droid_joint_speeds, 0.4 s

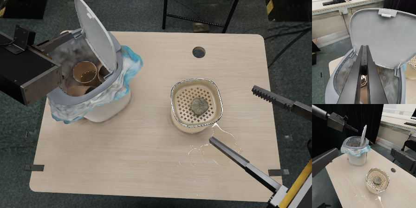R joints 150 -95 -92 -95 40 93 -18, 517 -46 443, 60 71 -37, 76 -65 0, 92. L joints -132 -93 97 -90 -20 74 14, 712 275 337, 77 -40 -50, -46 -89 -1, 0. Camera 439 61 737, 31 3 -95, 4 -100 -2

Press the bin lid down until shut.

[0.00, 0.00, 0.00, 0.00, 0.00, 0.00, 0.00, 0.00, -0.25, -0.06, 0.11, 0.15, 0.10, 0.24, -0.16, 1.00]
